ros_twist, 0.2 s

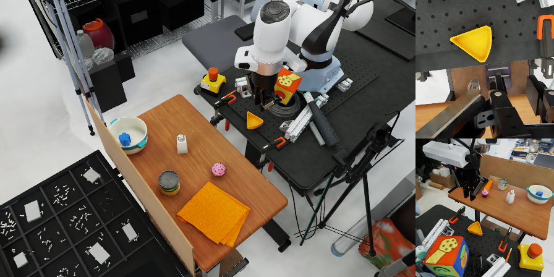R 318 66 160, -8 -1 -100, 6 100 -2, 27. Camera 871 544 939, -34 -48 -81, -81 58 0

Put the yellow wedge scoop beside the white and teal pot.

twist: {linear: {x: -0.019, y: -0.029, z: -0.102}, angular: {x: 0.00, y: 0.04, z: -0.11}}
gripper: {position: 0.027}
